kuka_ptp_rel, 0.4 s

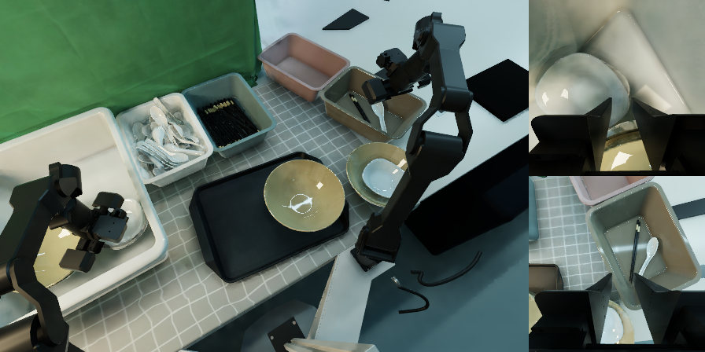R joints -44 108 106 -71 -13 -35, 328 -566 188, 36 -4 -93, -11 -99 0, 31. L joints -6 111 87 -69 0 122, 353 270 71, -3 1 -100, -78 62 3, 28. Camera -27 27 745, 44 -25 -86, -49 -87 0

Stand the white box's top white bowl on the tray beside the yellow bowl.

R: GRIP(32.0)
L: PTP_REL {A1 0.01, A2 0.30, A3 -1.68, A4 2.17, A5 -0.31, A6 -0.03}
L: GRIP(0.0)
